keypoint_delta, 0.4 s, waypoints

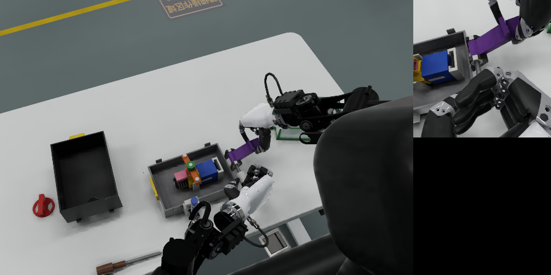R 116 886 571, -36 86 -36, -56 11 82, 30, tips -68 112 187, -76 167 204, -73 119 151, -92 124 140, -112 129 130. L 91 910 488, -24 70 68, 97 15 18, 19, tips 49 117 185, 52 173 195, 53 126 143, 74 131 135, 94 134 126. Camera 968, 0 83 56, 100 0 0

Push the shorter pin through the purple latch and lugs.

R500497501514496479485502521t499495502i501510500 L500500501481496495518502503t500500500i500500500
